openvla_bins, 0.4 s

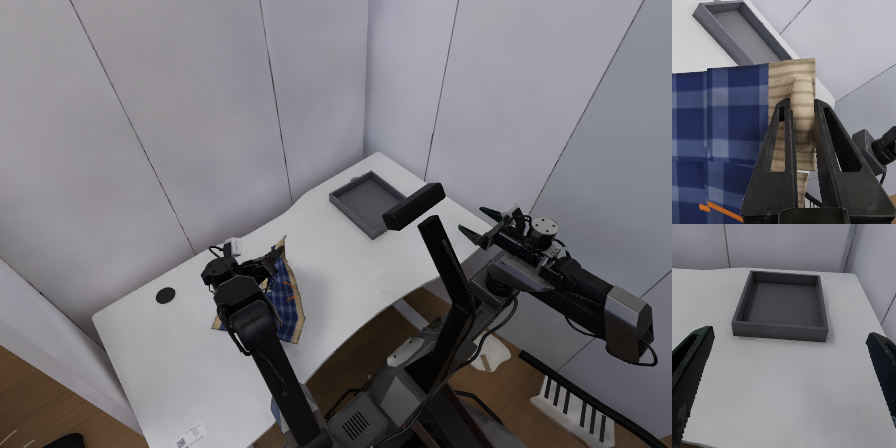R 375 -13 1033, -65 -51 57, 76 -50 42, 92. L -148 67 970, 53 -58 62, 64 -21 -74, 12. Camera 1019, -2 -66 -75

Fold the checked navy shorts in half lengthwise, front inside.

128 128 128 128 128 128 255 163 136 158 118 132 145 0
